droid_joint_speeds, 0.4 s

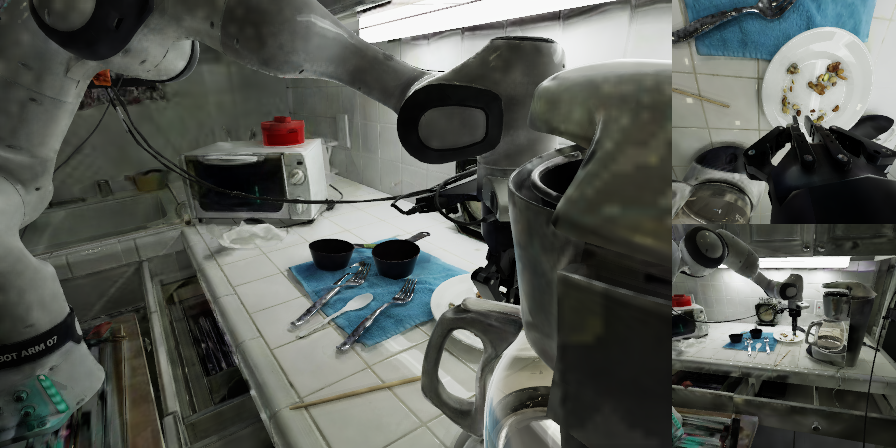R joints -20 37 -20 -86 16 123 45, 588 -418 48, 6 0 -100, 100 3 6, 19. Camera 162 -696 374, 47 81 -36, 85 -52 -7

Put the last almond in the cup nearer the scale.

[-0.01, 0.06, 0.01, 0.01, 0.02, 0.05, -0.01, 0.79]
